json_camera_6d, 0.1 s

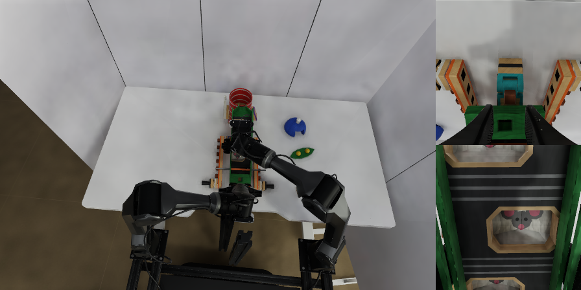R 89 6 992, 5 3 100, 100 4 -5, 80. L 77 156 945, 3 -6 100, -100 -5 3, 26. Camera 993, 1 -49 -87
{"right": {"position": [0.089, 0.006, 0.992], "rotation": [0.036, -0.999, 0.025, 0.998, 0.035, -0.053], "gripper": 0.080}, "left": {"position": [0.077, 0.156, 0.945], "rotation": [-0.050, 0.997, 0.057, -0.998, -0.052, 0.030], "gripper": 0.026}}

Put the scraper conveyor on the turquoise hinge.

{"right": {"position": [0.086, -0.004, 0.984], "rotation": [0.048, -0.999, -0.003, 0.998, 0.048, -0.031], "gripper": 0.039}, "left": {"position": [0.077, 0.156, 0.945], "rotation": [-0.050, 0.997, 0.057, -0.998, -0.052, 0.031], "gripper": 0.027}}
